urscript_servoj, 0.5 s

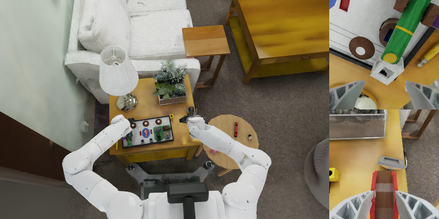R joints -48 -55 25 -95 98 31 -63, 517 -132 133, 54 -4 -84, 0 -100 4, 30. L joints 20 -37 13 -84 39 -7 -48, 515 290 91, 35 9 -93, -50 86 -11, 49. Camera 17 59 1433, 40 -2 -92, -7 -100 -1
servoj([-0.8307, -0.9528, 0.4396, -1.6660, 1.7174, 0.5446, -1.1007]) # right
rq_move(185) # right
servoj([0.3434, -0.6530, 0.2356, -1.4584, 0.6813, -0.1265, -0.8303]) # left
rq_move(138) # left

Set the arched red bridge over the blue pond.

servoj([-0.6879, -1.0027, 0.2439, -1.6479, 1.4399, 0.7675, -0.6655]) # right
rq_move(210) # right
servoj([0.3204, -0.5305, 0.3735, -1.5583, 1.1702, -0.2710, -0.5115]) # left
rq_move(137) # left
